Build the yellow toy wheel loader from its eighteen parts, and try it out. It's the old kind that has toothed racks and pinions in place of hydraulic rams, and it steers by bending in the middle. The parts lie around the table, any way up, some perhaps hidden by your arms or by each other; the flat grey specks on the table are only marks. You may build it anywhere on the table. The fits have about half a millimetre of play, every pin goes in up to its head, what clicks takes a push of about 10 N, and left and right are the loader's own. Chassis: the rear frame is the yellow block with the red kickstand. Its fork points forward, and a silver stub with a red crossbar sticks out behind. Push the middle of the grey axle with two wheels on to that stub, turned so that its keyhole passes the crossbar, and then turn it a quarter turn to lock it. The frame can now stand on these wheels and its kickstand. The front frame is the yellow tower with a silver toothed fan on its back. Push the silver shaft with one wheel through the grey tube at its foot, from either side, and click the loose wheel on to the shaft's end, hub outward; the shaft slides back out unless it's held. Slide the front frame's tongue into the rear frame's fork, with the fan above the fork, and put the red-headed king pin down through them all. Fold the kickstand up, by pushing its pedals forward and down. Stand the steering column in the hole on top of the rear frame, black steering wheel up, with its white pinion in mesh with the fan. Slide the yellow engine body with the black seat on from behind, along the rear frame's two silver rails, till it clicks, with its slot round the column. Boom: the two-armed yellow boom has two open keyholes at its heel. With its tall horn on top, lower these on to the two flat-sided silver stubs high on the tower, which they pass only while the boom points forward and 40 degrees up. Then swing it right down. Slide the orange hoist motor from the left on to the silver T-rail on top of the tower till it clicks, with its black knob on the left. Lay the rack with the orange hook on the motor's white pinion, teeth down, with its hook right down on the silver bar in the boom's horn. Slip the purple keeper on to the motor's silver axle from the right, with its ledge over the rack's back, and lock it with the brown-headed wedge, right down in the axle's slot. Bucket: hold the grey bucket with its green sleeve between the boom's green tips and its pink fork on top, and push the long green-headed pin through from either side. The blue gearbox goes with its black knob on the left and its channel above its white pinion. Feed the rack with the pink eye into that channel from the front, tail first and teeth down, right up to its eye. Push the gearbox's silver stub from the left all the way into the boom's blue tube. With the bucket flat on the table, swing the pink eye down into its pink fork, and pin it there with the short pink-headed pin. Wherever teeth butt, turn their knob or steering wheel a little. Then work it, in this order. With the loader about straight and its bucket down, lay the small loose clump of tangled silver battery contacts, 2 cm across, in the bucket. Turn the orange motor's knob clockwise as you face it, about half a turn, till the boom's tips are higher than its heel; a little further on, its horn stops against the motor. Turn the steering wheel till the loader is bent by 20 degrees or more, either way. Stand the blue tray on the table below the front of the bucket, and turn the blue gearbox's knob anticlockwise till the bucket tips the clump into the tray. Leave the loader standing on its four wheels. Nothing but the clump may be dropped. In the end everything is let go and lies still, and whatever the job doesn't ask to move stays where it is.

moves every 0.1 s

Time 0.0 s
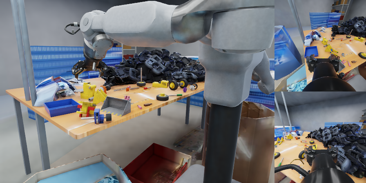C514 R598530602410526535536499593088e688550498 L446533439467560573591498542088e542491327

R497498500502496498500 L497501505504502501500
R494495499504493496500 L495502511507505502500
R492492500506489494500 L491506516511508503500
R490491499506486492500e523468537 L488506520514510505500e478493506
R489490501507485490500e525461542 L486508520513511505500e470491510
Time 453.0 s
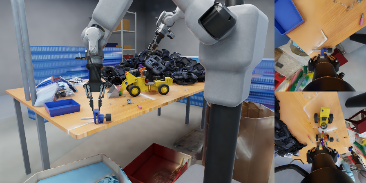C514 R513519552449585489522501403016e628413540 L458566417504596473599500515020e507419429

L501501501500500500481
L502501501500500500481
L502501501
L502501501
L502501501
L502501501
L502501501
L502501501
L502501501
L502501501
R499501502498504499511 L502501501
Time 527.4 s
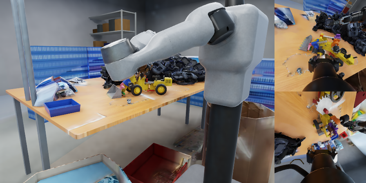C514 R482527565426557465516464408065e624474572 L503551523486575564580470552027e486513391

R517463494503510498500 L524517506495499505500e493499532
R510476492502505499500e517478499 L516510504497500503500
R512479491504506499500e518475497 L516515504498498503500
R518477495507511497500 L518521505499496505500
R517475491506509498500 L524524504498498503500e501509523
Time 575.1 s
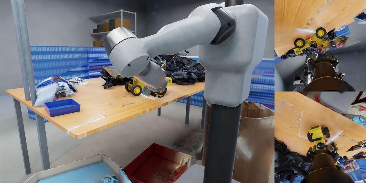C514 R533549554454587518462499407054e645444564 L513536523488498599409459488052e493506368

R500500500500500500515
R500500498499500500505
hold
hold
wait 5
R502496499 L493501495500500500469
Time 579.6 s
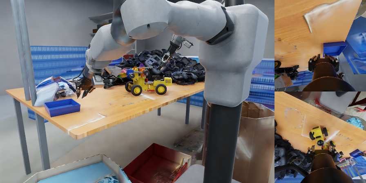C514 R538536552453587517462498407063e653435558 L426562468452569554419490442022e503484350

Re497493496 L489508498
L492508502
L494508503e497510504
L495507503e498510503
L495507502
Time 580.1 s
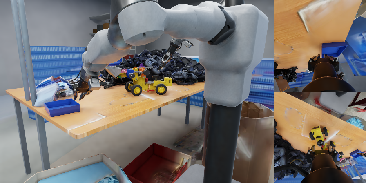C514 R538536552454587518462499407063e653433556 L423566469452570553420489441022e501487352

L495507502
L495506502
Re498495497 L497503502
Re498495497 L499502501
hold
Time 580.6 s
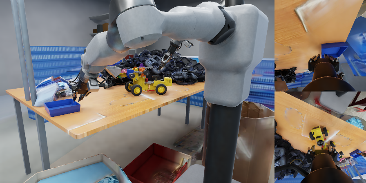C514 R538536552454587518462499407063e652432556 L422567469452570553420489441022e500488353

hold
hold
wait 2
L497503505
L494506509
L496505506
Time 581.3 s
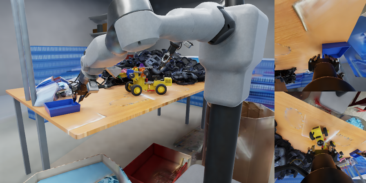C514 R538536552454587518462499407063e652432556 L421569472452570553420490442022e499490355

L495504504
L494505504
L495506505
L497504502
L498504502
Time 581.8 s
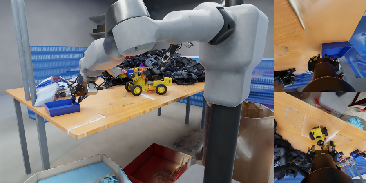C514 R538536552454587518462499407063e652432556 L419571473452570553420489441022e497493357

L497504503
L497505504
L496505504
L498503502
L499501501501500500478
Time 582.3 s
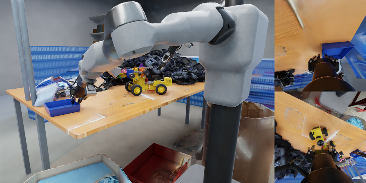C514 R538536552454587518462499407063e652432556 L417573475452569554420490441017e496494359

L500500500501500500478
L500502498500500500488
L501502498
L501502498
L501502498
L501502498
L501502498
L501502498
L501502499
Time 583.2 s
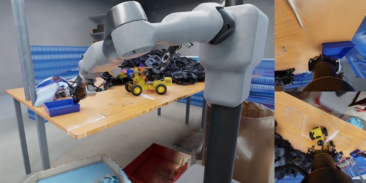C514 R538536552454587518462499407063e652432556 L417573475452569554420490441004e496494359

L501502499
L501502499
L501502499
L501502499
L501502500
L501497500
L501492500
L503482501
L503472505
L510471514
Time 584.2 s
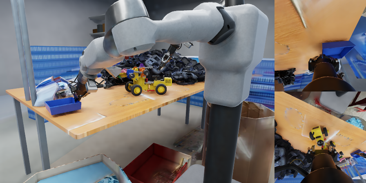C514 R538536552454587518462499407063e652432556 L419569474453571552420490441004e497493358

L516475521
L526485526
L528488529
L525490526501503501497
L525492525501506501497
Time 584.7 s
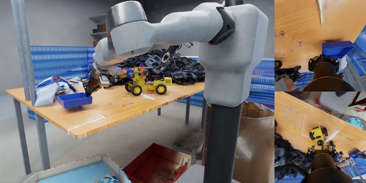C514 R538536552454587518462499407063e652432556 L432565484454571553419490443004e496494359

L525492526502509501497
L524493525502509501497
L524494523501509501497
L527495525501511501497
L523494523502510501497
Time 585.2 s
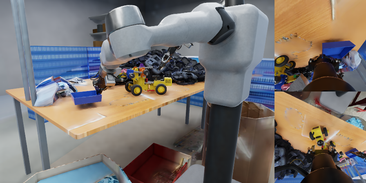C514 R538536552454587518462499407063e652432556 L445565494463570561410490457004e494496362

L522495523502510501497
L525495525501512501497e493498509
L524495524501511500497e493498510
L522494524501511501497
L524495526502513501497
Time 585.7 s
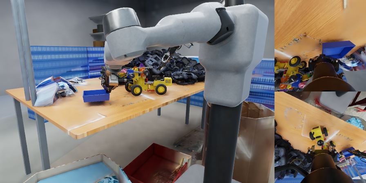C514 R538536552454587518462499407063e652432556 L459566504477570567403491476004e492496366

L521496523502512501497
L518496523502512501497
L521496527502515501497
L516495523501512501497
L512496524501513501497
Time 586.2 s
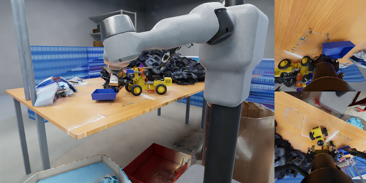C514 R538536552454587518462499407063e652432556 L471567514494570571400491500004e489499372

L511497527502515501497e488498524
L506497522502511501497e490496519
L495498518501505501497
L491497519501503501497
L492497520501503501497
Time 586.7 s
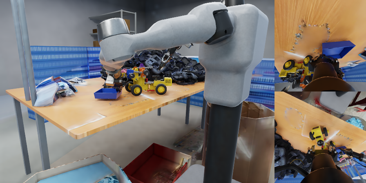C514 R538536552454587518462499407063e652432556 L473569523505570572402491515004e485499381

L493496516
L493495514
L494495512
L494495511
L495496511e496495508
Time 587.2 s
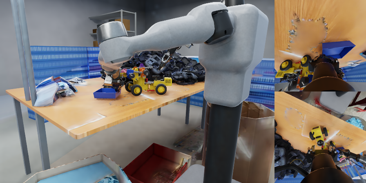C514 R538536552454587518462499407063e652432556 L471570527505570572402491516004e484500386

L495495511e496494509
L495495510
L496494508
L498494506
L498493505
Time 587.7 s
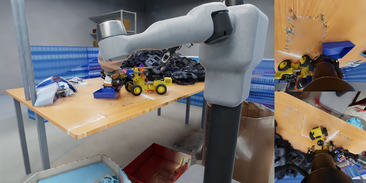C514 R538536552454587518462499407063e652432556 L470571529505570572402491516004e483499388

L498493504
L498494503
L499496502
L499496502
L499496502
L499496502
L499496502
L499497502
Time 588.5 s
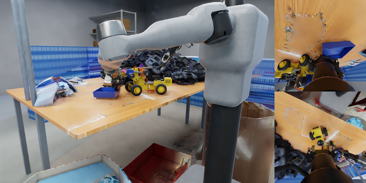C514 R538536552454587518462499407063e652432556 L470569530505569572402490516004e482499389

L499498501
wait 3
L501502501
L502505501
L502506501500500501497
L502508500
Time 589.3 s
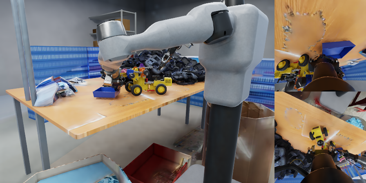C514 R538536552454587518462499407063e652432556 L470570531504568573402489515004e482499389

L503510500
L504509499
L502509498
L501510498
L501509498
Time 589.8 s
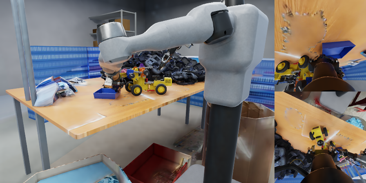C514 R538536552454587518462499407063e652432556 L470572531504568573402489516004e483500389

L501507498
L501505499
L501505498
L502504498e499496500
L502504498e499496500
L502505497
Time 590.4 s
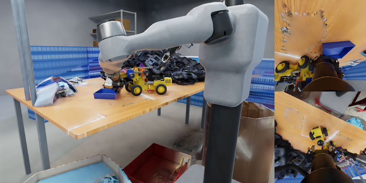C514 R538536552454587518462499407063e652432556 L470573531504568573402489515004e482500390

L501505497
L501505497
L501505497
L501505497
L501505497
L501504498
L501504498
L501504498500500500517
L501504498500500500517
L501503498499500500513
hold
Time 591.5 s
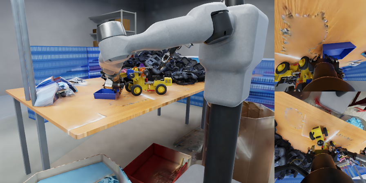C514 R538536552454587518462499407063e652432556 L471574531504569573402489516018e482499389

hold
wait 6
L500496497
L500494494
L498486487
L498480481
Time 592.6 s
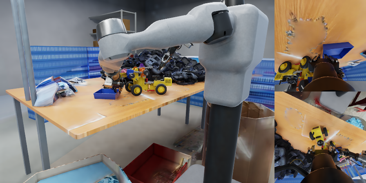C514 R538536552454587518462499407063e652432556 L471571527504569572402489516018e483498385

L502474480508498503531
L509472480514496506531
L523476480514496507522
L533476485514498507506
L538475488513499508500
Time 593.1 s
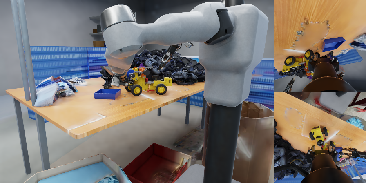C514 R538536552454587518462499407063e652432556 L477556519491550586404474505049e490494367

L538477487512497507500
L540477489512496507500
L540479488511494507500
L536480489510492506500
L533482491510491506500
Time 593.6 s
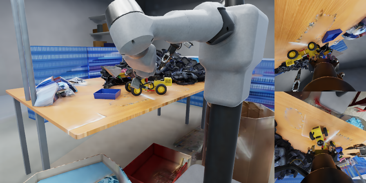C514 R538536552454587518462499407063e652432556 L491542514473527592410459485049e495493360

L525486496510489507500
L521492502509488506500
L512500506505493503500
L507505507e498518510
L497504506500498500500e500512505
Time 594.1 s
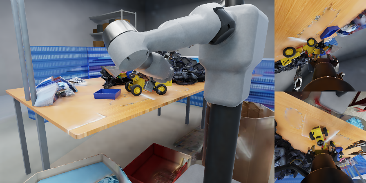C514 R538536552454587518462499407063e652432556 L497539515459515590416455469049e493502367

L495502506
L496502507501498501500
L495502506
L498503503
L498503500
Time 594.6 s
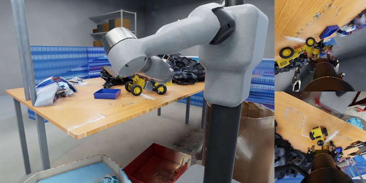C514 R538536552454587518462499407063e652432556 L496539518457513589417454467049e492506370

L498502500
L498502500
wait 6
L498503504
L495505508501500499500
L494505510
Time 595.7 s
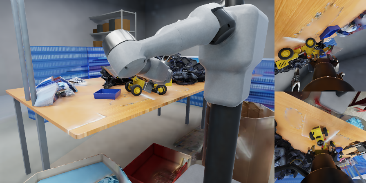C514 R538536552454587518462499407063e652432556 L495541520457513589417455467049e492507371

L494503509
L495501508
L497499504
L497499504
L497500506
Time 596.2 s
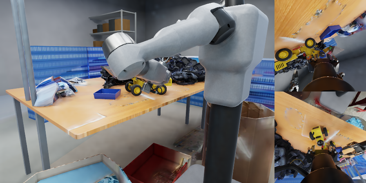C514 R538536552454587518462499407063e652432556 L493542523457513589417456467049e491509374

L496500507
L496500506
L497499504500500501460
L498499502500500501460
L499498501500500501462
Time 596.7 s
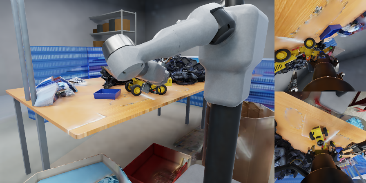C514 R538536552454587518462499407063e652432556 L492542525457513589417455467031e490510375

L499499500500500500470
L499499500500500500470
L499499500500500500470
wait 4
L500499500504500493490
L500499500507500485490
L499499500507500483490
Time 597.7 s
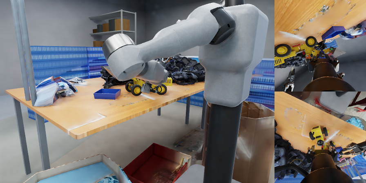C514 R538536552454587518462499407063e652432556 L492542525459514590411470465031e491509374

L499499500507500483490
L499499500508500482490
L499499499508500482490
L499499499507500483490
L499499499507500483490
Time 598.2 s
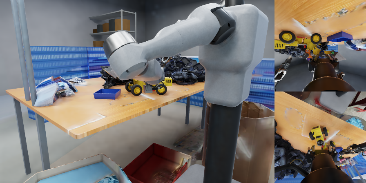C514 R538536552454587518462499407063e652432556 L492542525465515592407505464031e492508371

L499499500507500482490
L498500499507500482490
L498500499507500483490
L498500499507500483490
L499500500508500482490
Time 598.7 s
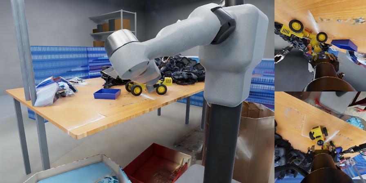C514 R538536552454587518462499407063e652432556 L492541525471514595414540468031e494508368

L499500499508499482490e506507494
L499500499507499483490e507507494
L499500499507500482490
L499500500507500482490
L498500499507500483490
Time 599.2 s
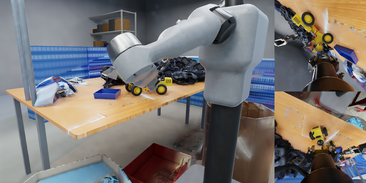C514 R538536552454587518462499407063e652432556 L492541525474511596431567474031e496509366

L499500499507500483490
L499500499507500482490
L499500500507500482490e508511496
L499501500507500483490e509513496
L499500500508499482490
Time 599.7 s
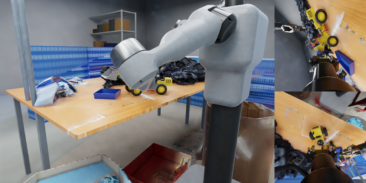C514 R538536552454587518462499407063e652432556 L492541525478506597460590485031e499513364

L499501500508500482490
L500500500507500482490
L500500500507500482490
L501500500507500482490
L500501500507500482490
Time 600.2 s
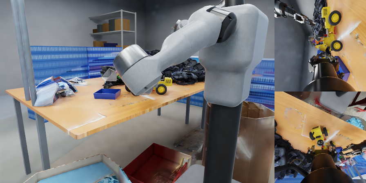C514 R538536552454587518462499407063e652432556 L491540525479501598492600498031e501517363

L500501500507500482490
L500501500508500482490
L501501500508500482490
L501501500507500482490
L501501500507501482490
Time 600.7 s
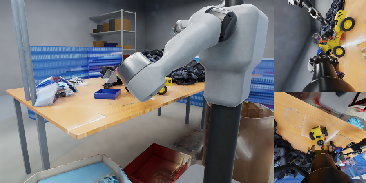C514 R538536552454587518462499407063e652432556 L491540525478495597526596511031e504522364

L501501500507501482490
L500501500507500482490
L501501500507500482490e511515500
L501501500507500482490e511515500
L500501500507500482490
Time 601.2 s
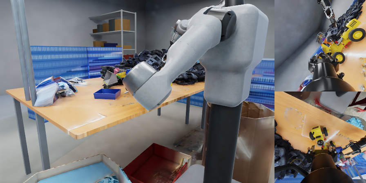C514 R538536552454587518462499407063e652432556 L491540525476490597555580522031e508527364

L500502500507500482490
L501502500507500482490
L501502500508500482490
L501502500508500482490
L500501500507500482490
